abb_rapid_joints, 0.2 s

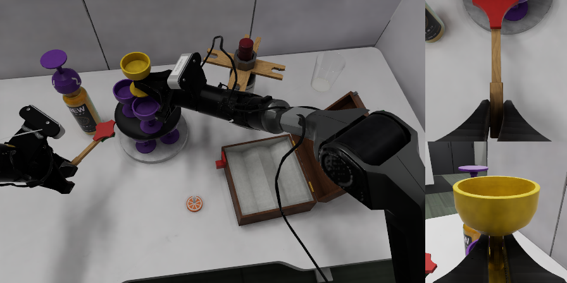R joints 29 132 -85 -48 -49 34, 463 95 202, 42 91 -1, 91 -42 1, 10. L joints 1 83 -47 -28 39 63, 317 251 138, 34 -27 -90, -64 -76 -1, 11. Camera 17 1 694, 51 -5 -86, -10 -99 0
T_ROB_R: MoveAbsJ [29.5,132.4,-85.3,-48.2,-49.4,34.1], vmax, fine, tool0;
T_ROB_R: g_MoveTo 9.8;
T_ROB_L: MoveAbsJ [0.6,83.2,-47.2,-28.3,38.9,63.0], vmax, fine, tool0;
T_ROB_L: g_MoveTo 10.8;

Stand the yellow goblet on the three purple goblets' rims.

T_ROB_R: MoveAbsJ [29.7,132.3,-85.5,-48.6,-49.6,34.8], vmax, fine, tool0;
T_ROB_R: g_MoveTo 0.0;
T_ROB_L: g_MoveTo 0.0;
